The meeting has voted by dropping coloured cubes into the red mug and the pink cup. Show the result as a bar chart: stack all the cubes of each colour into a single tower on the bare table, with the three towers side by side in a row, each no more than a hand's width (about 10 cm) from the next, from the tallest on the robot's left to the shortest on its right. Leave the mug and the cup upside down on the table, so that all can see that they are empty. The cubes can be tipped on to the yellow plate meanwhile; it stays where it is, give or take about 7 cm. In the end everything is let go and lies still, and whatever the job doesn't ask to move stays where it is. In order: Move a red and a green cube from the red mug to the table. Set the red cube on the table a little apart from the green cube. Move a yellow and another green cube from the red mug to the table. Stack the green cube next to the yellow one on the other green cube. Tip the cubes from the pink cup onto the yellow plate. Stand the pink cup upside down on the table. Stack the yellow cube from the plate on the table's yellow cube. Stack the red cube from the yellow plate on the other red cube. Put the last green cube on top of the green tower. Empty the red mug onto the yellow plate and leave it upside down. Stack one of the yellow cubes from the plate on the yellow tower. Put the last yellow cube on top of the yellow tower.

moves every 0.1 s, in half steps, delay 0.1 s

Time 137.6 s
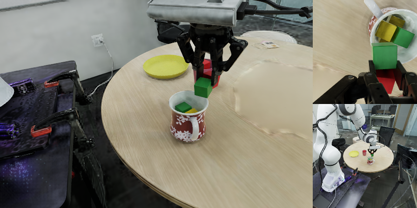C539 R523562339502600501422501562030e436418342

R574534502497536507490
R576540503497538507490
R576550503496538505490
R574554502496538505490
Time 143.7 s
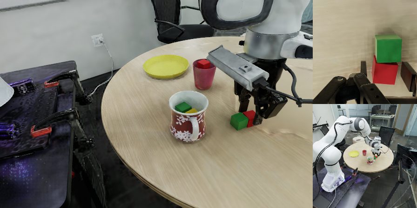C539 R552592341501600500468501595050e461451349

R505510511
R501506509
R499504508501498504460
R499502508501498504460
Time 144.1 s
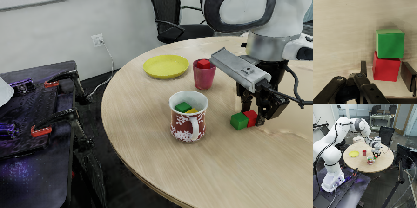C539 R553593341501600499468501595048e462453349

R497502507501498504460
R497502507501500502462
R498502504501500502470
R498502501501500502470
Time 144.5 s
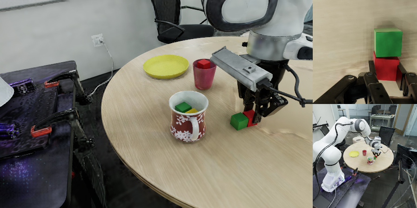C539 R553593342500600500467500595030e462453349

R498502501501500502470
hold
hold
hold
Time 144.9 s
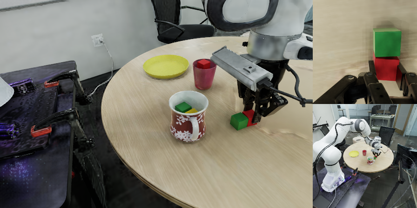C539 R553593342500600500467500595030e462453349

hold
R501488502
R505476504
R502452503
R500428503
R492422474
R484424443
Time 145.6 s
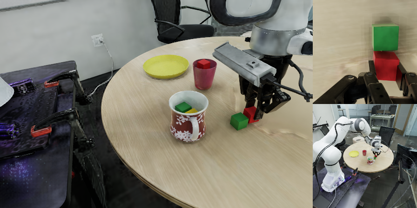C539 R554590343500600501467499594030e462452349

R478442440
R474466423
R472484425
R475492425
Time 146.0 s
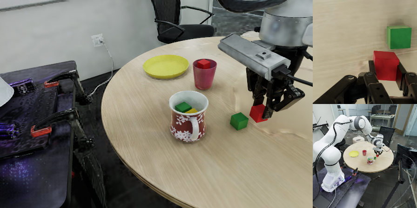C539 R554584334500600500470500595030e460448346

R479492442
R485500457499494498490
R489506471499494498490
R494512480499494498490
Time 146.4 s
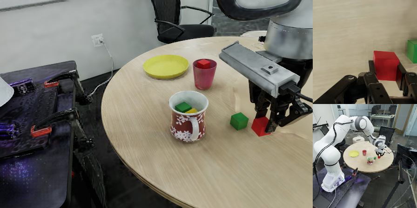C539 R552585325498600500470499595030e460448342

R497516482499494496490
R500514483499494496490
R506512481499494496490
R509512482500494493490
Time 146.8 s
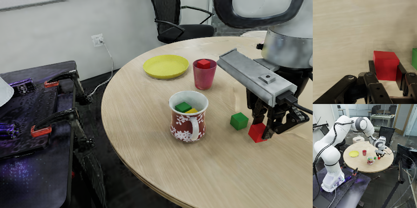C539 R550588323497600500470499595030e461449341

R513510484500494493490
R514510485500494493490
R516506489500496493490
R516502491500496493490
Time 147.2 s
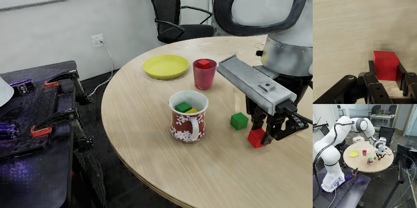C539 R549590322496600500469499595030e462451340

R515498494500496493490
R515496497500496493490
R515494497500496493490
R510496498500496493490
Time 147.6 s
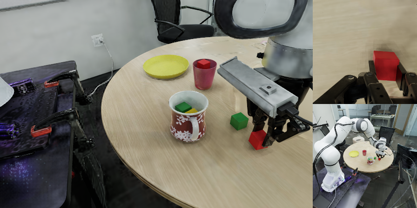C539 R550591321497600500469499595030e462451340

R506496498
hold
hold
R494500502
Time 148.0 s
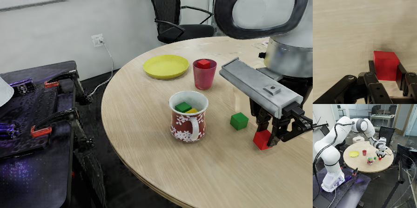C539 R552590321500600499467501595030e462451340

R494500502
R494500502
R496498501
R497496502
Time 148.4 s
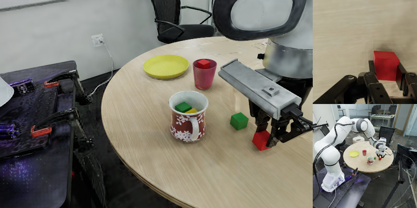C539 R552591321500600499467501595030e462451340

R498496501
R500496503
R504510502
R508524501
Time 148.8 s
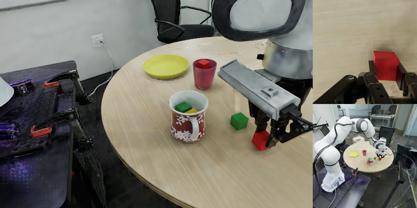C539 R552591321500600500468500595030e462451340

R510524500
R509522499
R512518496
R513514498
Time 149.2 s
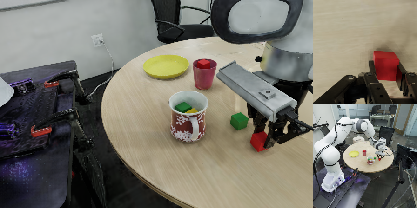C539 R551592321500600500468500595030e462452340

R515512497500500500528
R515510497500500500528
R513510498500500500528
R509510499500500500521
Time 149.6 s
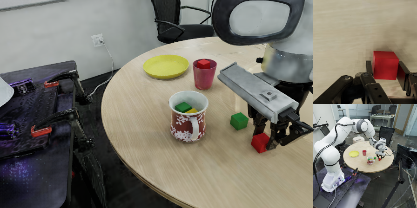C539 R552593321500600500468500595041e463453340

R503506500501500502512
hold
hold
R497496502
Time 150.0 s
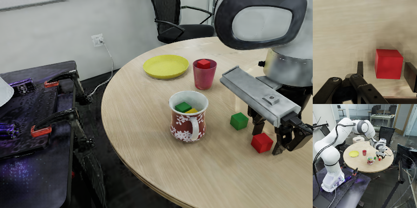C539 R553594321500600500468500595057e463455339

R496496501
R494496502
R496496501
R496496501
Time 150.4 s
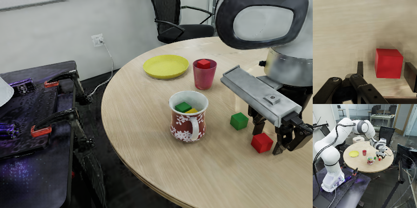C539 R553594321500600500468500595057e463455339

R497496500
R487478502
R478460503
R478430503
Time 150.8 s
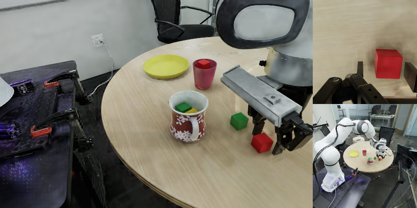C539 R553594321500600500468500595057e463454339

R477404502
R467410506498510501500
R454426508498520501500
R434442514497534502485
